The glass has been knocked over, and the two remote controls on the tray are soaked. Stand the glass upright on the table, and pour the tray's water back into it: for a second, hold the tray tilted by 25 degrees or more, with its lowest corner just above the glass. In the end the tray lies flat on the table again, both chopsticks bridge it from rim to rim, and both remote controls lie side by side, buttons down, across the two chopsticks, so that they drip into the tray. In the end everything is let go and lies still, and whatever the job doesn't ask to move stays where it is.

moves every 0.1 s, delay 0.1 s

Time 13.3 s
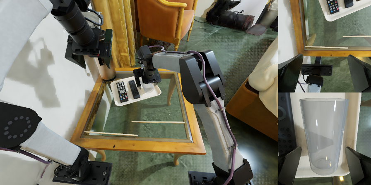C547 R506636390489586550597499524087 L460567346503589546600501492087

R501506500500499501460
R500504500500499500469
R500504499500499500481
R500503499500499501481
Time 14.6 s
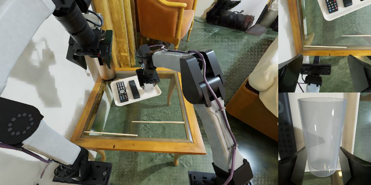C547 R508634387491589545597498524060 L461569348506591542600497493087

R509423468518489510490 L536525524478498469500
R507432467524483514490 L542525523476498465500
R502448469531477519490 L552522521479498466500
R496456476537473523490 L560518520481498468500
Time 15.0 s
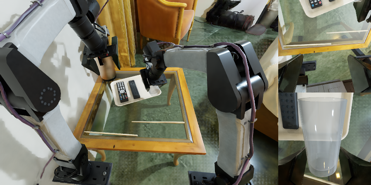C547 R514624370482586548595501532060 L469580356527594520596472501087

R493458481541470525490 L570515517486498473500
R489452485545468527490 L577515515489498477500
R484444491547468527490 L574514508492498482500
R483440492547469527490 L565517504493498485500
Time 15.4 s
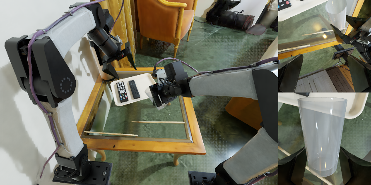C547 R519629353456570556584510554060 L487588361547588506588453508087

R481438499543473523490 L544517500494497489500
R482439503538478519490 L530515499495497493500
R482440511532484514490 L518509499496498495500
R484443514527488510490 L513503499497499496500
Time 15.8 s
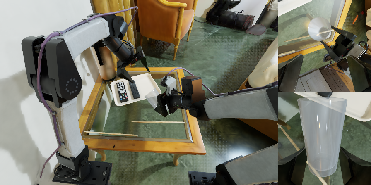C547 R518627346435548558570510571060 L499593361553584504584446511087

R487448515522492508490 L509501498497499496500
R490453514519494506490 L508502496496500497500
R492457513517496505490 L507502495496500497500
R493459512516496505490 L507502495496501497500
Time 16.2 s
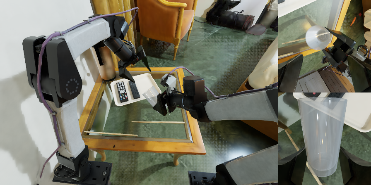C547 R516623347430541558566507575060 L500593362555584506583445511087

R494463512514497505490 L506502495496501498500
R495473510510498503490 L504502496497501499500
R497484508506499502490 L502502497
R498490506 L500501498
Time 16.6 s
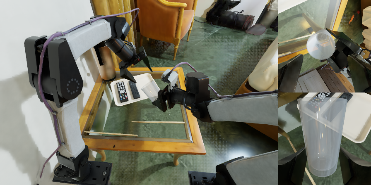C547 R515616349426532560563501577060 L502593361556582503582444512087

R499494504
R500497503
hold
hold
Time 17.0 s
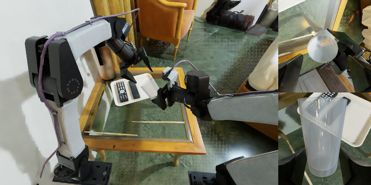C547 R514613350426529560563499578060 L502593361557582503582443512087

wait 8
L501502500
L502505499
L507512495500500499500
L510518491
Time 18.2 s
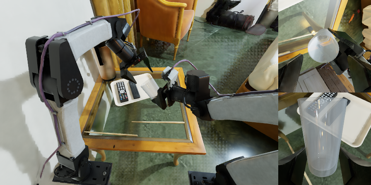C547 R514613350426529561563499578060 L502594360556583501582444513087

L515520490
L519515492504499497500
L517508496507498497500
L513501499508498497500
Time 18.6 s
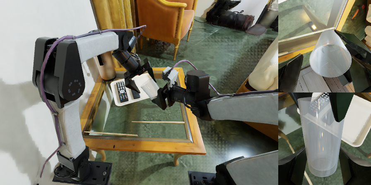C547 R514614350426530560563499578060 L507605354555583494583446516087

L508493504509497497500
L504489507509497497500
L501487508509498498500
L500486507508498498500
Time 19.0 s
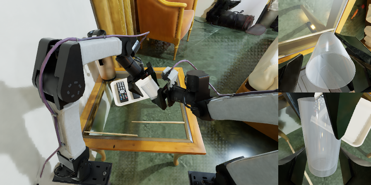C547 R514614350426530560563499578060 L509608353556583495582446516087

L500486506508499498500
L499486505508499498500
L499487505508499498500
L499488504507499499500
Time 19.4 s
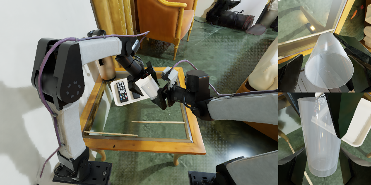C547 R514614350426530560563499578060 L510607354557582497582444515087

L499493504504499500460
L500499503502499500460
L500503502500499501476
L500502501500499500480
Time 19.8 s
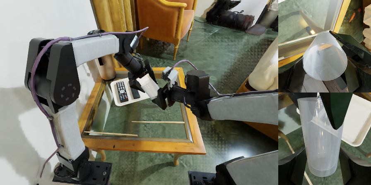C547 R514614350426530561563499577060 L509604354557582501581443513068

L500502501500499500480
L500502501500500500480
R499500499500500500528 L500502501
R499500499500500500528 L500502501
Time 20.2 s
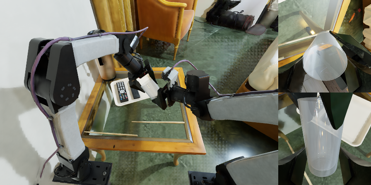C547 R514614350426530561563499577062 L509604354557582502581443513068

R499500499499500500523
R501506496497500499500 L502499499
R501510494496500499500 L503498499
R501510494496500499500 L503498499
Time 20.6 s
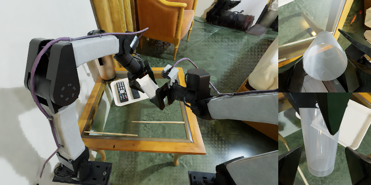C547 R514611352426527562563497577087 L509605355556583503582444513068

R501509494496500499500 L503498499
R504508493496500499500 L500498501
R507507490496500499500 L498498503
R515503485496500499500 L490499507499500499490
R522502480496500499500 L483500510500501501490
R528504479496499498500 L471501509504501506490
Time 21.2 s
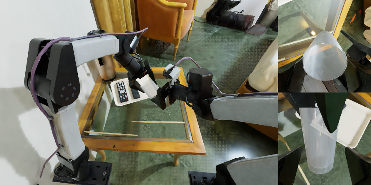C547 R517609351427526563565497576087 L508605355557582502582444513068

R529507478495497498500 L462502504509501512490
R527513484495495498500 L453505491516501521490
R523517488494494498500 L444506479521501529490
R515518489494493498500 L438502474527501534490
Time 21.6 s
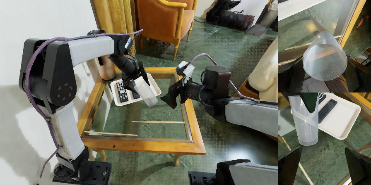C547 R527606349430526566568496573087 L498609355547588507587452511068

R508515490495493498500 L438499479532501536490
R502512492496493499500 L443504485531501535490
R499509494497494499500 L445509491529500534490
R498508495498495500500 L456511501524499527490
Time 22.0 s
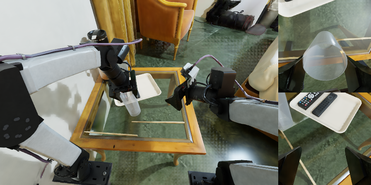C547 R531608347429529564566498575087 L483611343521594528598478500068

R498507496498496500500 L465511507520498521490
R498507497498496500500 L477505513515498514490
R498507497498497500500 L485501515513499510490
R499507498498497500500 L489495515511499507490
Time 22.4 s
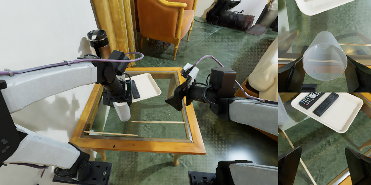C547 R531609347428529563565498576087 L475617341506592538600494499068

R499504498 L491494512509500506490
R500503499 L490496510508500506490
L490498509507500506490
L490503508507500506490
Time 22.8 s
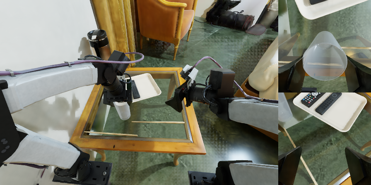C547 R531610346426530560563499578087 L475618342506591541600495499068

L490507508507500506490
L490509508507499506490
L491508509507499506490
L491504510507500506490
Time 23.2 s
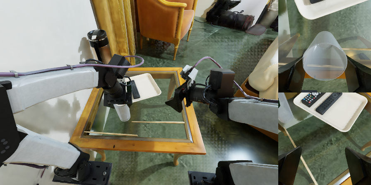C547 R531610346426530560563499578087 L475621342506591542600494499068

L490505506505500506490
L489505503503500507490
L489505501503500507490
R499499501 L488505501502500507519
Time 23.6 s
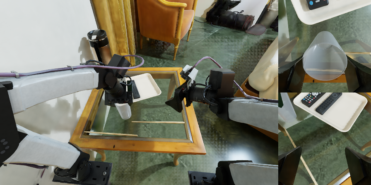C547 R531610346426530560563499578087 L476621344507589545600493499068

R498500501 L488505500502499507519
R490503508497503498500 L488504499501499507517
R481506515495505497500 L492500502502499505500
R466510529492510495481 L495497502502500504500
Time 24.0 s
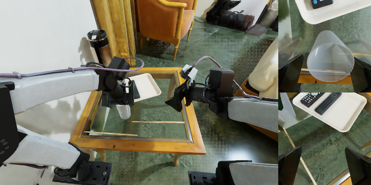C547 R529610348426531560563499578087 L474622344503589545600497499086

R457515539488515494481 L497496501
R452518548486520492489 L498490499
R452519553486524491500 L499483497
R453520554485527490500 L499471494
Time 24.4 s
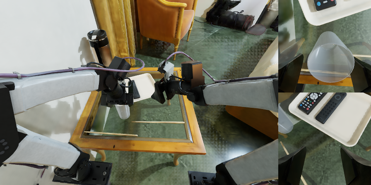C547 R512614359432542559566503575068 L472622344500589546600501499086

R455524552484528489500 L501458493
R455526546482528488500 L497451491500499495500
R456529539480528487500 L492452487499499492500
R454530522477530485500 L479460478495499485500
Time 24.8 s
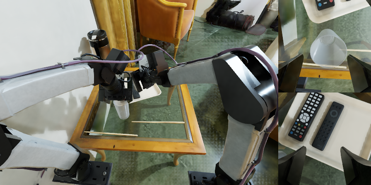C547 R492619378447556564579505561068 L472612343501588548600500498086

R453532506475531483500 L470466472492499477500
R461533488474530482500 L468473470490501472500
R472533477475528482500 L475480468490504470500
R494533474479523483500 L492489472491508474500
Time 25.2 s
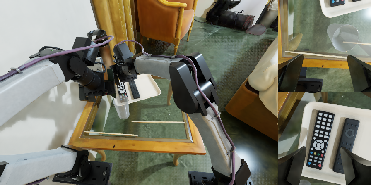C547 R469621386466571562590507542068 L458602339511587547598483508086

R510530477483518485500 L504494477493510479500
R520526480488513486500 L514495483495511485500
R519520486492510489500 L515495488497509488500
R515516490496508492500 L512496491498506491500
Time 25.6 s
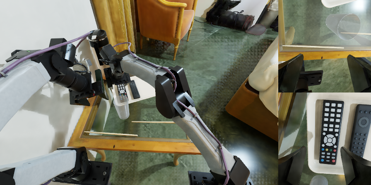C547 R466625382479581554595505530068 L454600334525587542595470505086

R511514494498506494500 L510496493498503492500
R508513496499505495500 L509496494498502493500
R508513496499505494500 L508496494498501493500
R507511497499504495500 L507496496499501494500
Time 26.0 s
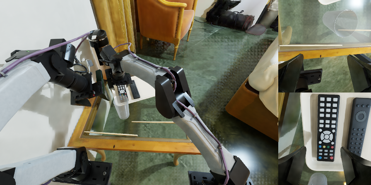C547 R468626381483583553596503527068 L456600333529587540594467503086

R505510497499503496500 L505496497499501496500
R502509497 L504497499
R500508497 L502497500
R499506497 L500497501
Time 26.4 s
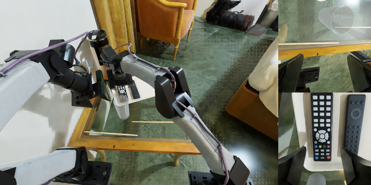C547 R470628381487583554597500523068 L457600332533586538593463502086

R498504497 L500498502
R498502498 L499498502
L499498502
L499498502
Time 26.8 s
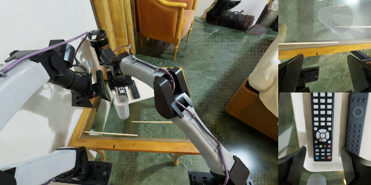C547 R470629380488584553597499524068 L457600331534586538593463502086

L499498502
L499498502
L499498502
L499499502
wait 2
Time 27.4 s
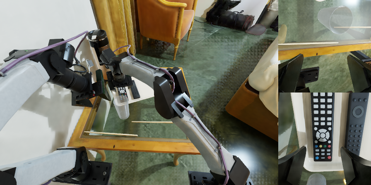C547 R470629380488584553597499524068 L457599332534586538593463502086

hold
R500503501
R499506501
R499516501
R498524502
R497526503
R494520506503500504500
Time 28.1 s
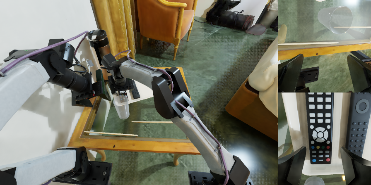C547 R472637378491586550597496524068 L457599332534586538593463502086

R490508509505500506500
R491504509504500505500
R495504505502500503500
R497504502
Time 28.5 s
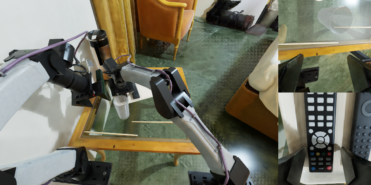C547 R470640379489585552597498524068 L457599332534586538593463502086

R498504502
R497504502
R498504502
R498504502
R498504501501500502462
R500504500500500501462
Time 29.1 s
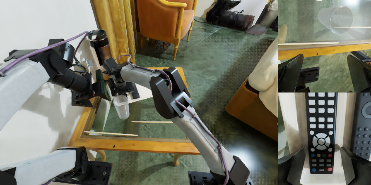C547 R470640380488584553597499524061 L457599332533586538593463502086

R501503498499499500476
R502504497498499500483
R502504497498499500483
R502504497498499500483
R502499497
R502495497
R502481496
R502468496
R506451496
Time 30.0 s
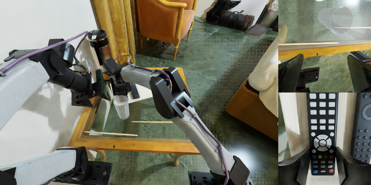C547 R470640380488584553597499523048 L457599332533586539593463502086

R508437498
R516433497501500504490
R523433494500501506490
R531434491499504515490 L505497507499500496500
